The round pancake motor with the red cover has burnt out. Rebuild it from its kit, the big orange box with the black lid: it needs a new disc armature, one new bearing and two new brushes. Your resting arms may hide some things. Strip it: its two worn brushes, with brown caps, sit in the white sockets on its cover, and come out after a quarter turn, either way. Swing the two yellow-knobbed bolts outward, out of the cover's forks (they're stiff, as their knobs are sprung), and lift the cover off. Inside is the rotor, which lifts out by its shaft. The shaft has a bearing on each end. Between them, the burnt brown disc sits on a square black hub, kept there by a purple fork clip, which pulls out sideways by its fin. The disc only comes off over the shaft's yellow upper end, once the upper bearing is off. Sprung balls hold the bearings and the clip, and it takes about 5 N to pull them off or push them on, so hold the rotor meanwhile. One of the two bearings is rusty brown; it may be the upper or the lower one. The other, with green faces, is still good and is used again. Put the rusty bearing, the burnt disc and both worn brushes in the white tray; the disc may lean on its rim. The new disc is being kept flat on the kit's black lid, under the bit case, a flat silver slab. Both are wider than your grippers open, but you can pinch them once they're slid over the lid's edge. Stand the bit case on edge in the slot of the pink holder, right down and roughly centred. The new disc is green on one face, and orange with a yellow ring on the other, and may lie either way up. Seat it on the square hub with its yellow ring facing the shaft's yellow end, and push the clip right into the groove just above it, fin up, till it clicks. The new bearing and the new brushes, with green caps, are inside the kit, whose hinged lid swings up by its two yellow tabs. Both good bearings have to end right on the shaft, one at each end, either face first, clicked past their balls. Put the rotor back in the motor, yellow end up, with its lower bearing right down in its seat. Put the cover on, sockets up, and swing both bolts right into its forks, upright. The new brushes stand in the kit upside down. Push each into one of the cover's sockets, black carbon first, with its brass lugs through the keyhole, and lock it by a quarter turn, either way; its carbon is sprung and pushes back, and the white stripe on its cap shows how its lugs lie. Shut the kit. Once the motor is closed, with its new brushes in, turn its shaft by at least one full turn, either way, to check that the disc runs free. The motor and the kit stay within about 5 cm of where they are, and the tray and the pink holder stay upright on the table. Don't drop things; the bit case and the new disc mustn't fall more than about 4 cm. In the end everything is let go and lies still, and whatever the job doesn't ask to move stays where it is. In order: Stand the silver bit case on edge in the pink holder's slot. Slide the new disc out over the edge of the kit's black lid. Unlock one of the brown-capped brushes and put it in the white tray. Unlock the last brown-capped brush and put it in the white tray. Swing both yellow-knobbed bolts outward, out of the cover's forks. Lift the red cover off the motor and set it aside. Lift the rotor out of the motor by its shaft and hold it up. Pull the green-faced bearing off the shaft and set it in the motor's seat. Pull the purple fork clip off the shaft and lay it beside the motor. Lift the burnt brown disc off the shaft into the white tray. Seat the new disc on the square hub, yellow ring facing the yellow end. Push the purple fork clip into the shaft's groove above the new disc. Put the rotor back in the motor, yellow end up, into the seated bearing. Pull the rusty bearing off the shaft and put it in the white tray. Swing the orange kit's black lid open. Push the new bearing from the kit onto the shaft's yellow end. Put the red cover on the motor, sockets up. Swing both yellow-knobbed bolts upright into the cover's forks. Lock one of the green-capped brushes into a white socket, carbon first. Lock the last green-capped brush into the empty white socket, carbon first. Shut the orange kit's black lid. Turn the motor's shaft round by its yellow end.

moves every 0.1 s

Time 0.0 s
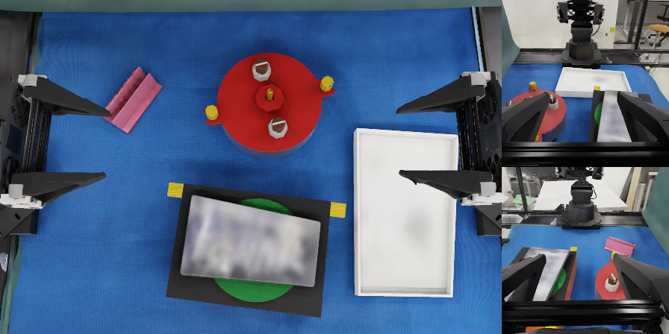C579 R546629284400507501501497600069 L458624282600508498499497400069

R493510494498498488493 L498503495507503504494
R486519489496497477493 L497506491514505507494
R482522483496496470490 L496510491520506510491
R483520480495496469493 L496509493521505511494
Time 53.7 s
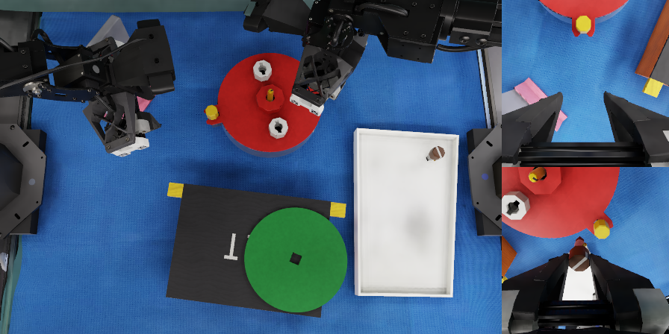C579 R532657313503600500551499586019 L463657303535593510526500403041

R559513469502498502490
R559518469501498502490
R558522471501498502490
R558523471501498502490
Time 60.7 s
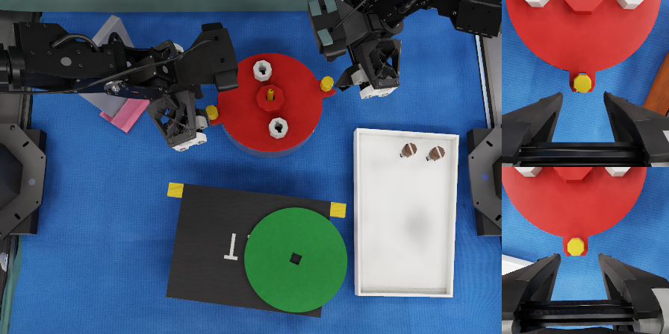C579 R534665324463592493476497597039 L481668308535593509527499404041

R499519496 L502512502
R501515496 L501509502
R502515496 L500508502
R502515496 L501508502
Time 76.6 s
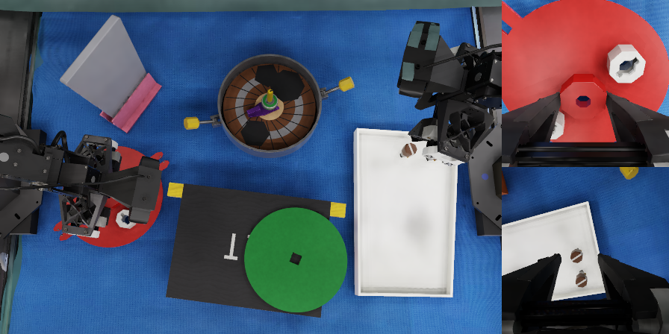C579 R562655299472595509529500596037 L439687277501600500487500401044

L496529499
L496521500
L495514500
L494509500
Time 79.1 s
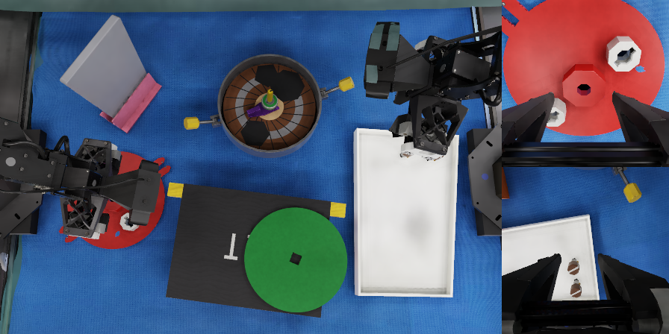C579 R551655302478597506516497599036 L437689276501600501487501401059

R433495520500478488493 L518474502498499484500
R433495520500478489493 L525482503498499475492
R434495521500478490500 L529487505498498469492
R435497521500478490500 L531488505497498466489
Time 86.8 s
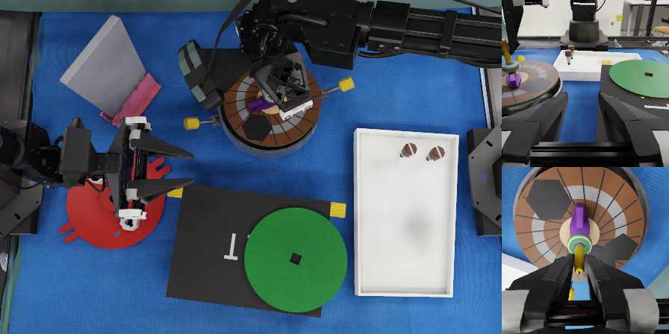C579 R509660316502600500457501590009 L477663283600501499499499400030

R496464501501500504492
R496464501501500504492
R496461498501497504492
R496458496501494504492
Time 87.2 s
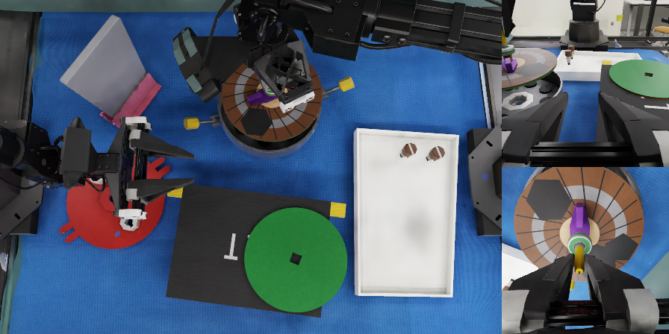C579 R509652317502600500456501590009 L477663283600501499499499400030

R495465489501487504492
R494473482501482504492
R492479476501478504492
R491481474501477504492
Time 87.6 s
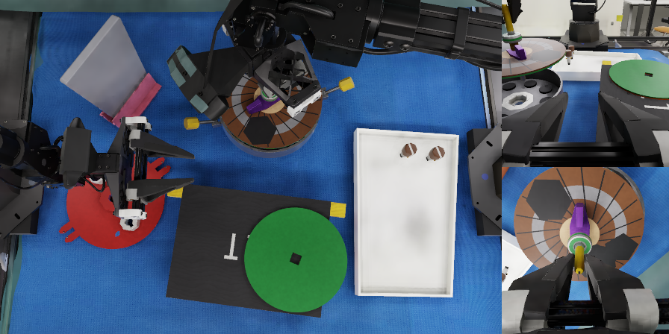C579 R508647312502600500438501579009 L477663283600501499499499400030

R492481476501478504492
R493482476500478504492
R493484478500478503492
R493483477500478503492
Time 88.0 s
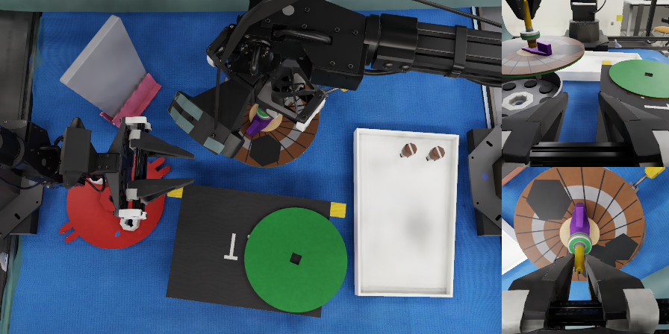C579 R505646305502600500420502560009 L477663283600501499499499400030

R493484476500478503492
R494485475500478503492
R495487476500478502492
R494487476500478502492
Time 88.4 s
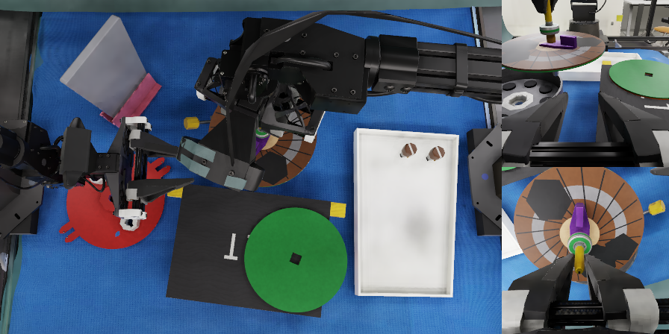C579 R504643297502600501407501536009 L477663283600501499499499400030

R494488479499480503492 L508500500
R495490482499484502492 L515500500
R496492486500487502492 L518500500
R496493488500490502492 L516501500
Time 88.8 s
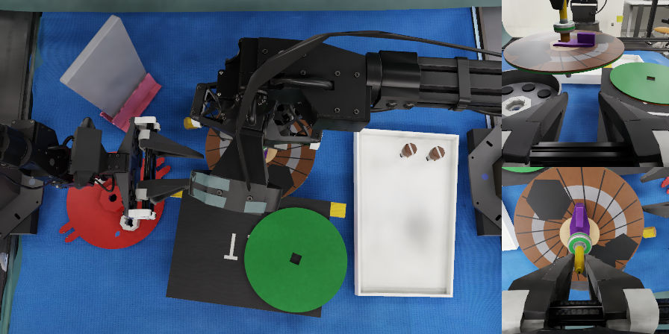C579 R502642292501600501402501519009 L481663283600501499499499400030

R496494492500493502492 L511501501
R496494492500493502492 L506501501
R496493491500492502492 L503500502
R496493489499491501492 L502500501
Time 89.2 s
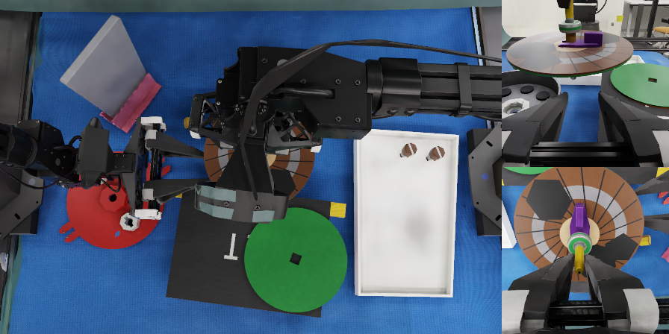C579 R502641290501600501401500511009 L483663283600501499499499400030

R497493488500490501492
R497493488500491502492
R497493490500493502492
R497494493500495502492
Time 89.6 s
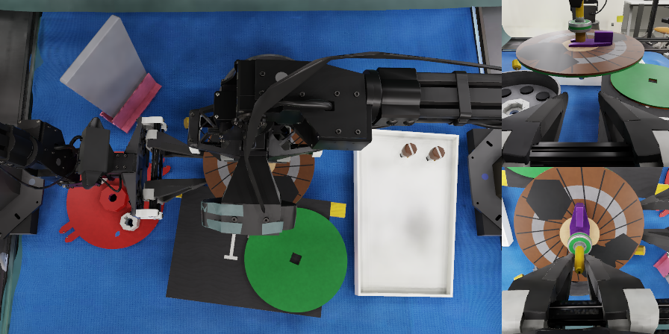C579 R501641287501600501400501503009 L483663283600501499499499400030

R497494496500497502492
R498494498
R498493498
R498494498
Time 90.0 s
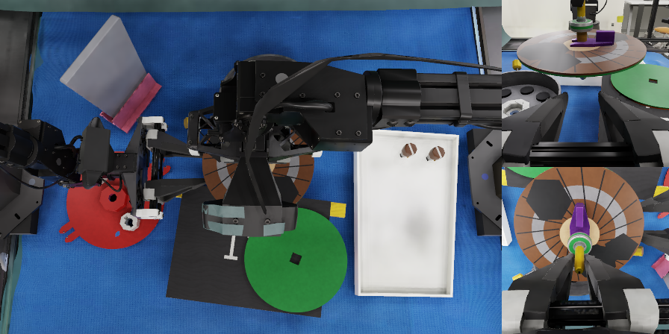C579 R501641287500600501400500502009 L483663283600501499499499400030

R498495498
R498496497
R499497498
hold
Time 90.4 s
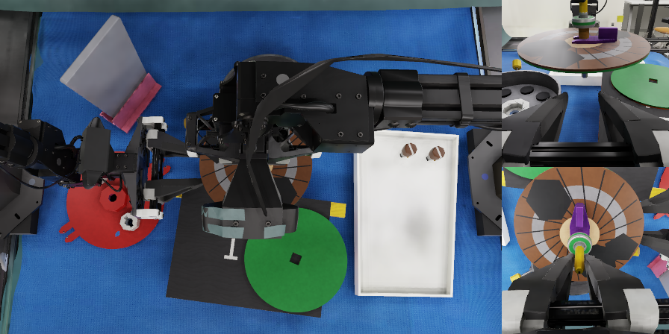C579 R501640286499600501400499501009 L483663283600501499499499400030

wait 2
L510500500
L519501500
L524501500499499500500
L526501500
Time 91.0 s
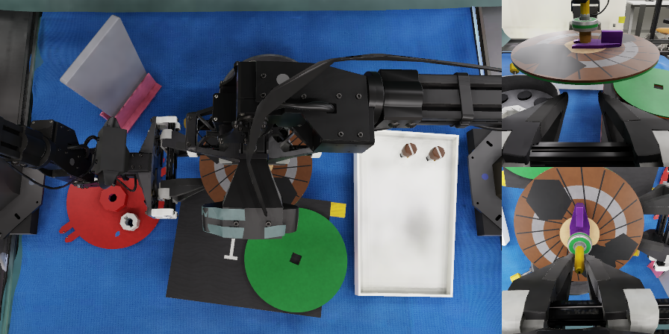C579 R501640286499600501400499501009 L490663283600501500500499400030

L517500499
L515500497
L515500497
L516500496
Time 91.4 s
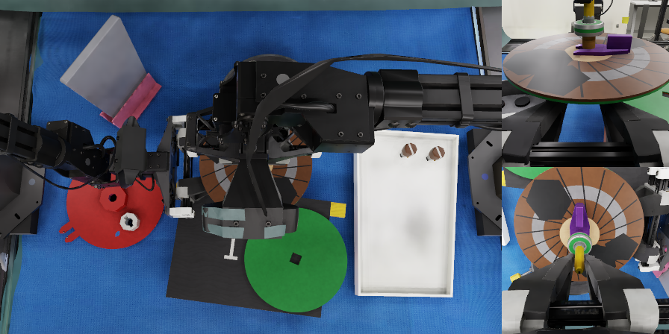C579 R501640286499600501400499501009 L496663284600501501501498400030

L511499496
L509499496500501499500
L508500496
L509499496
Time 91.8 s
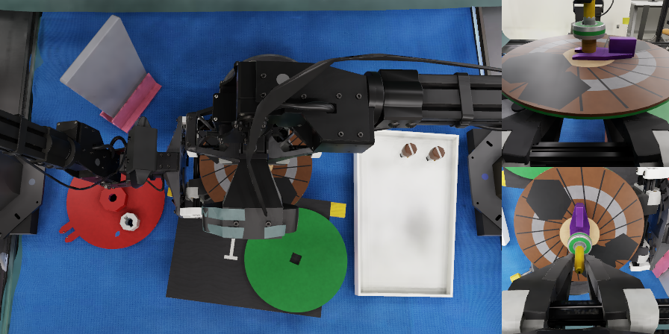C579 R501640286499600501400499501009 L499664284600501501501498400030

L509499496
L509499496
L509498496
L506498496
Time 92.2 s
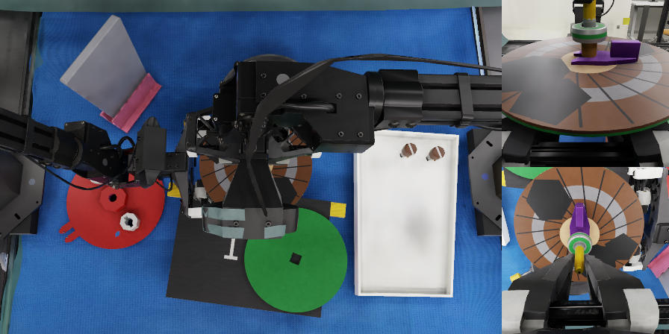C579 R501640286499600501400499501009 L502664284600501501501498400030

L503498496
L501498496
L501498496
L501498497
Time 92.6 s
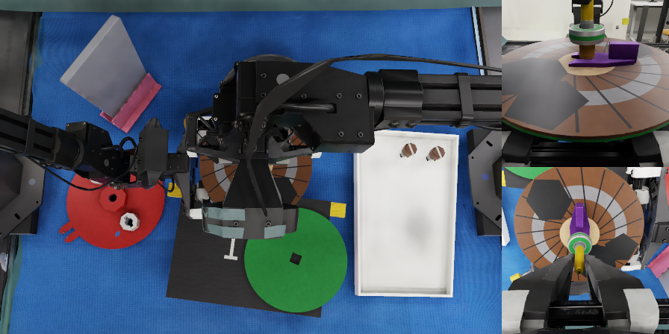C579 R501640286499600501400499501009 L502664283600501501501498400030

L501498498
hold
hold
hold
L500500499499500499469
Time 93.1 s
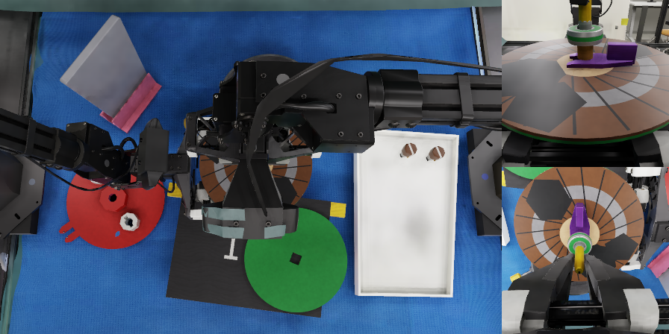C579 R501640286499600501400499501009 L502663283600500501501498400023

L500499499499500499469
L500500500500500499483
L500501501500500500493
L500500501500500500493
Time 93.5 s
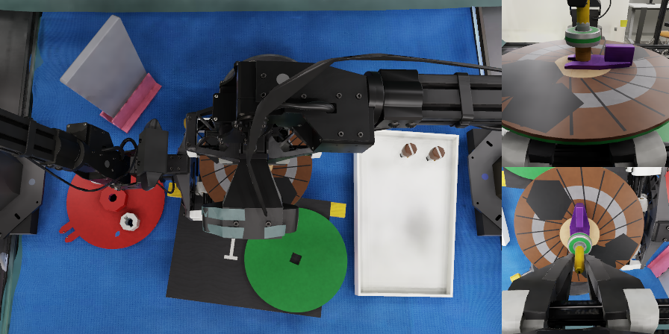C579 R501640286499600501400499501009 L502663282600500500500498400007

L500501501500500500493
hold
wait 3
R500500501500500500534
R500500501500500500534
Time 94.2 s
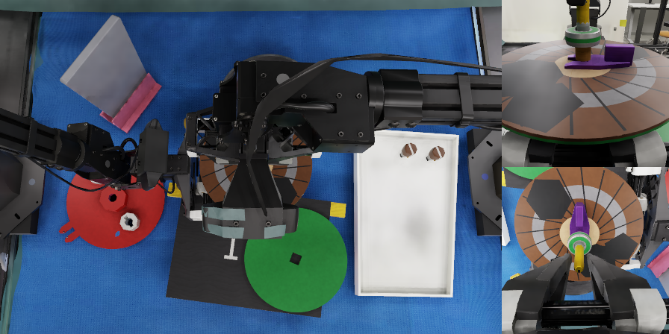C579 R501640286499600501400499501025 L502664282600500500500498400007

R501500501500500500526
R500501500500500500507
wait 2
L500498501
R501506499499500499500
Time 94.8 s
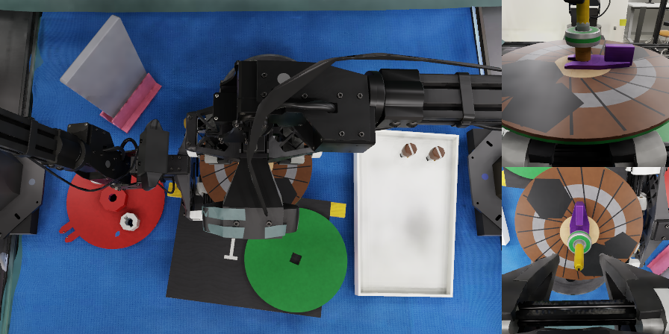C579 R500639286499600501400499501041 L502664282600500500500498400007

R502510500
R502511500
R503511500
R502510500
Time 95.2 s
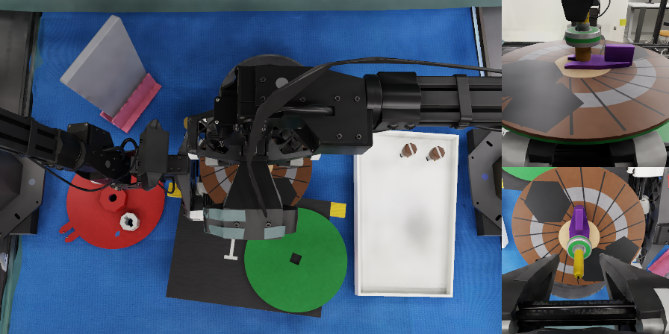C579 R500642286499600500400499501041 L502664282600500500500498400007

R502510500499500498500
R501510499
R500512500
R500511500
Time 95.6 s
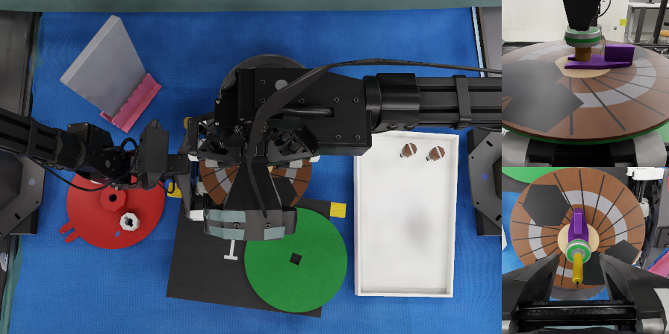C579 R500643285498600500400498501041 L502664282600500500500498400007

R501511501
R501510501
R502509501
R502510501
R502510501
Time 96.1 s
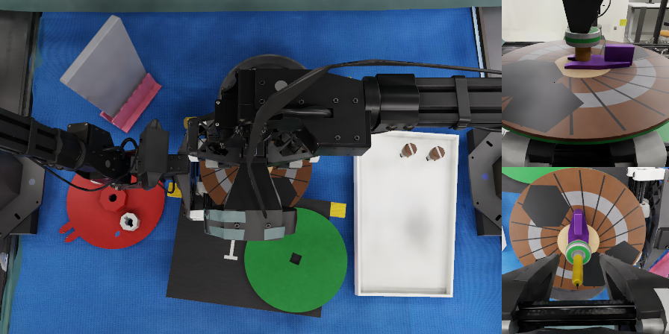C579 R500644285499600499400499501041 L502664282600500500500498400007

R501508501
R501505501
R500503500
hold
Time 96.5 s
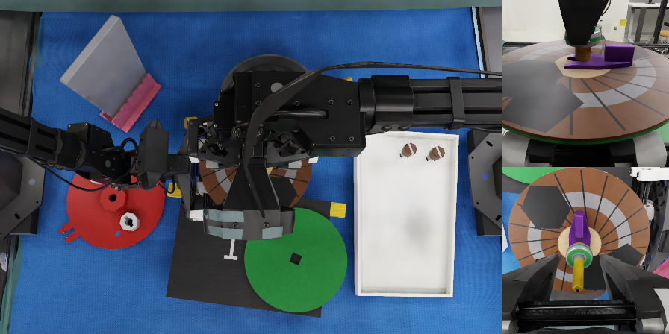C579 R500645286500600499400500501041 L502664282600500500500498400007

hold
hold
hold
R500500500500500501460
R500500500500500501460
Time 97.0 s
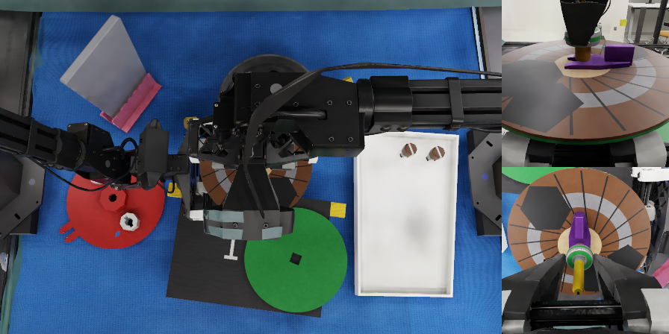C579 R500646286500600499400500501027 L502664282600500500500498400007

R500499501500500500472
R500498500500500500473
R500498500500500500473
R499494500
R498489500500500502490
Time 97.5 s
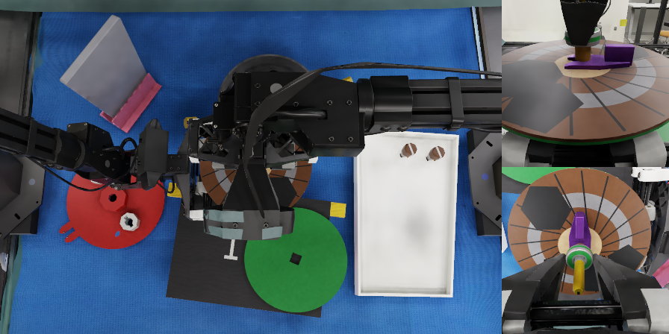C579 R500646286500600499400500501027 L502663282600500500500498400007

R498487500
R498486500
R499480500 L500503500
R499476500 L500505500
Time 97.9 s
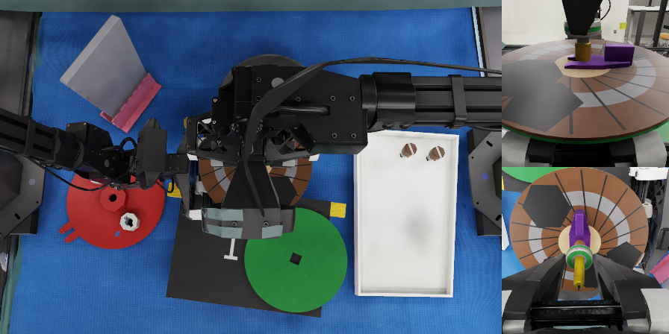C579 R500642286500600499400500501027 L502662282600499500500498400007

R499472500 L500504499
R499471499 L500503500
R499468500 L500503500
R500467500 L500502500
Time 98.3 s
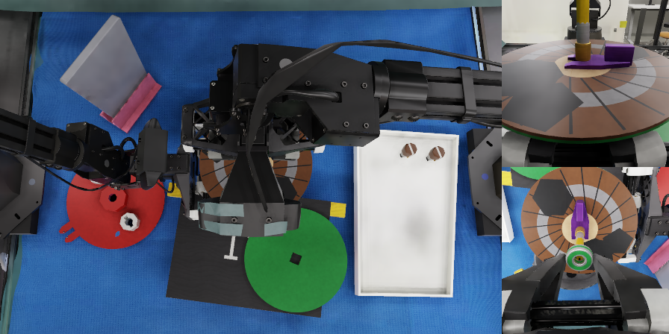C579 R501632286499600499400499501027 L502663282600499500500498400007

R501476506500512500490 L500502499
R503486512500525500490
R503495517500534501490
R503499520500536501490
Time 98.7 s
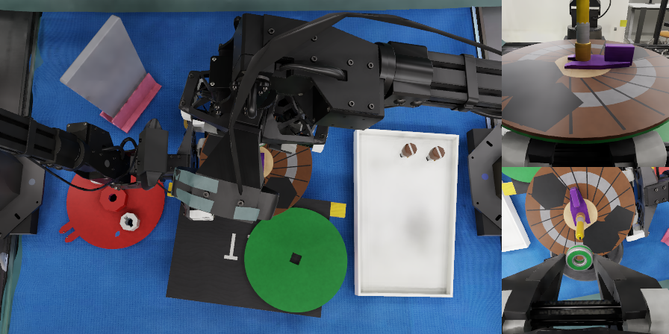C579 R502628289500600499405500531027 L502663282600500500500498400007

R503500518500536501490
R504500516500535501490
R503501516500535502490
R503502516500536502490
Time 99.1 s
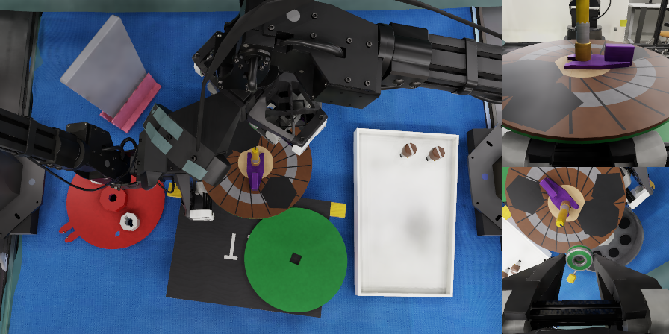C579 R504631295500600499428501570027 L502663282600500500500498400007

R503504515500536502490
R502505515500536502490
R502506516500536502490
R502507515500535502490
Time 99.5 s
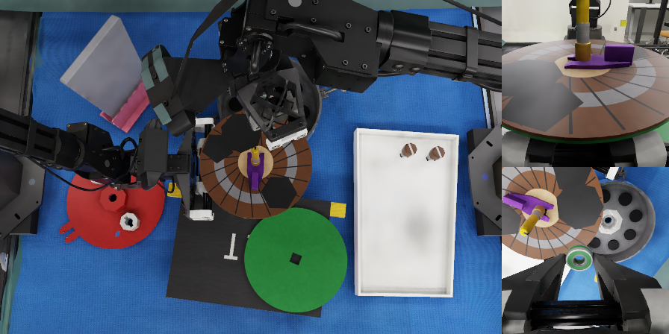C579 R505635300499600499467501594027 L502663282600500500500498400007

R502507515500536502490
R501507516501536502490
R502507515501536502490
R501508515501536502490
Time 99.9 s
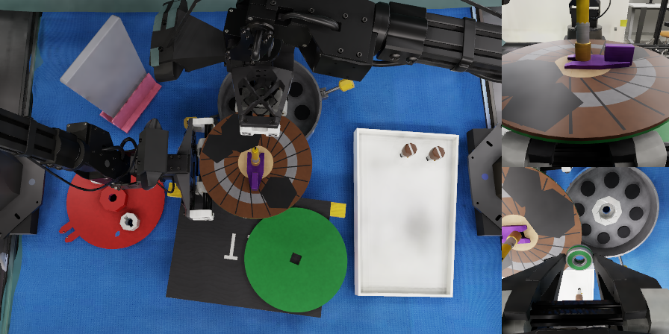C579 R506640304499600499512501599027 L502663282600500500500498400007

R502509516500535501490
R503508516501536501490
R503509515501536501490
R502510514501536502490
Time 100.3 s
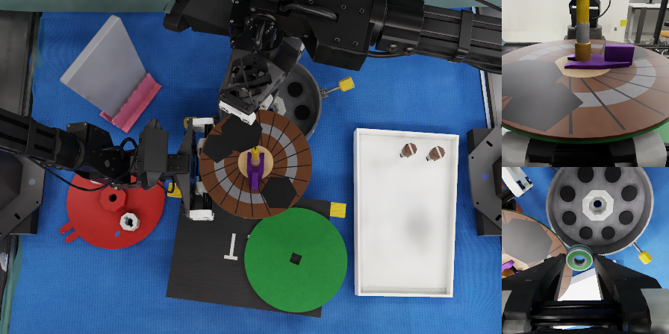C579 R506645308499600499555501583027 L502663282600500500500498400007

R503512513501535501490
R503512513501535501490
R502515512501535500490
R502518511501536500490
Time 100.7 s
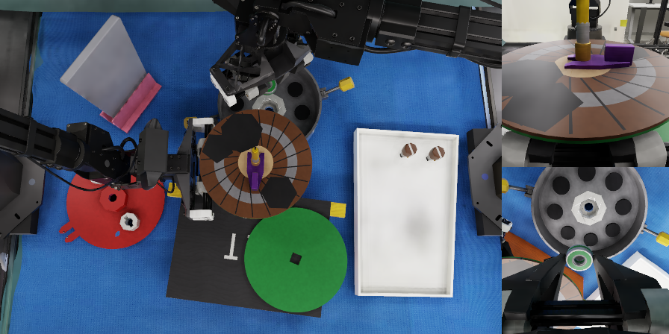C579 R507651311499600499586501550027 L502663282600500500500498400007

R502522509501536499490
R502525507501535499490
R502526506501535499490
R503527505501535499490
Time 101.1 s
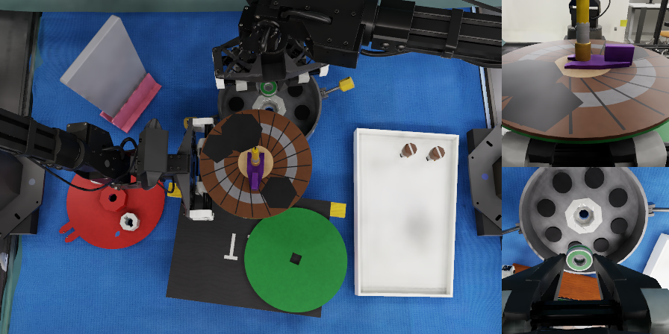C579 R506658312499600499600501506027 L502663282600500500500498400007

R503529505500534498490
R503530505501532498490
R503532503501523499490
R502533502501515499490
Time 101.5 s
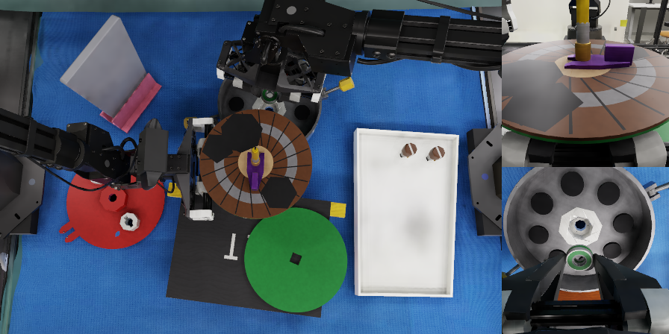C579 R506668313500600499596500471027 L502663282600500500500498400007

R501534502501508499490
R502534502501503499490
R502525502
R501517502
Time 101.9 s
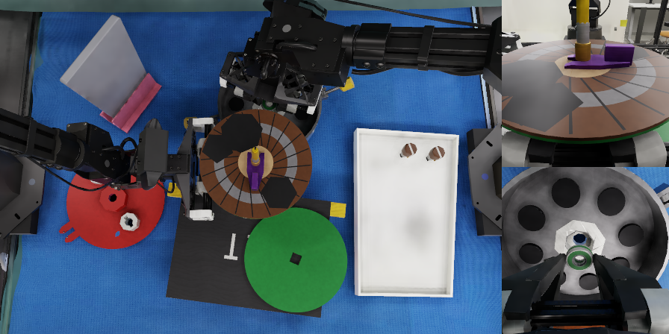C579 R506678313500600499595500467027 L502663282600500500500498400007

R501509502
R501505501
R501503502
R501503501
R501503502
R501502502
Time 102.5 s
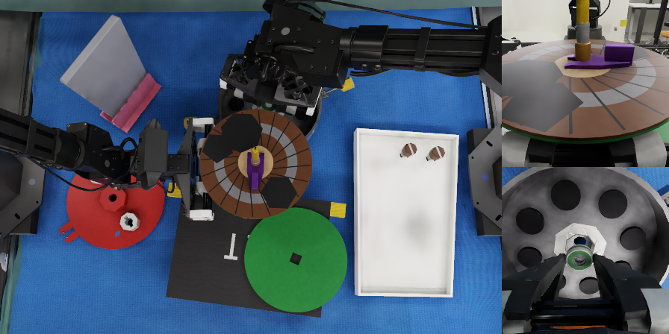C579 R506679313500600499594499467027 L502663282600500500500498400007

R501502501
R501501501
hold
hold
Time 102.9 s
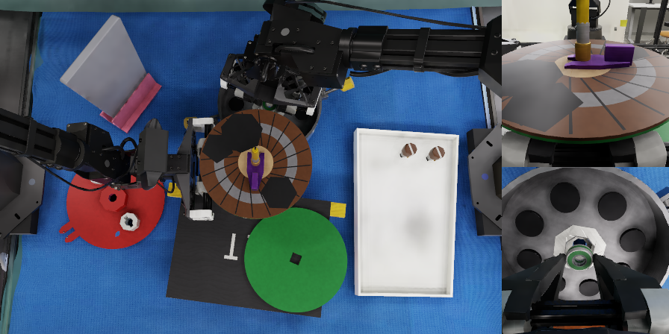C579 R506680313501600500594499467027 L502663282600500500500498400007

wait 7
R500503500
R499506500499500501490
R500506500
R500506500
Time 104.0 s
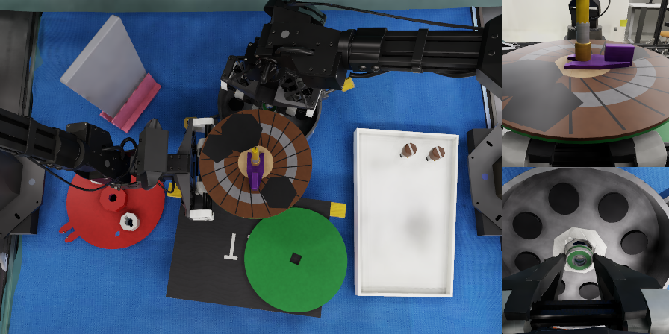C579 R506681313500600499594499467027 L502663282600500500500498400007

R500507501
R500506501
R500503501
hold
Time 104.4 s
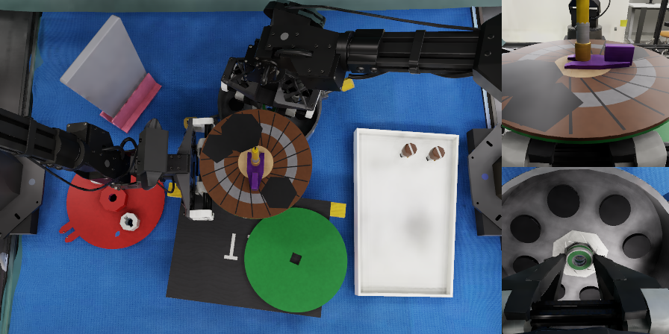C579 R506683313500600499594499467027 L502663282600500500500498400007

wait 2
R500500500499500501514
R501500500499500501509
R500500501500500500507
hold
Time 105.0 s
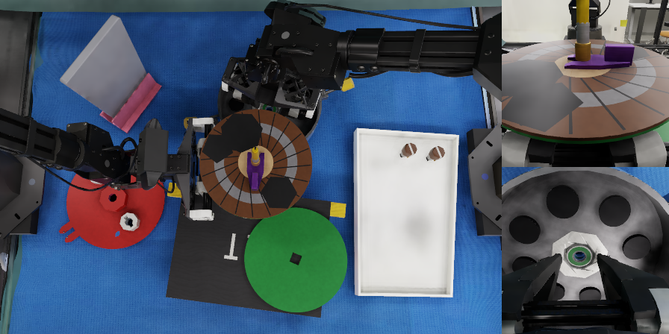C579 R506683313500600498594500466036 L502663282600500500500498400007

hold
hold
R498482501501500501500
R497464501501500502500
R495451500501499503500
